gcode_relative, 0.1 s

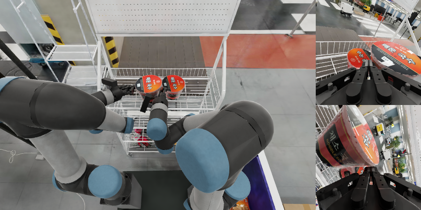R 425 29 1128, 94 -8 -33, 29 -33 90, 1. L 468 179 1103, 66 -66 -36, -55 -75 37, 1. Camera -112 37 1817, 54 2 -84, 1 -100 -1

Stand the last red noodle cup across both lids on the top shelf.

T1 G91 G1 X3.1 Y-2.3 Z0.5 A0.2 B-0.3 C-0.1 S0.0
T2 G91 G1 X3.4 Y-2.4 Z0.9 A0.2 B-0.2 C-0.1 S0.6
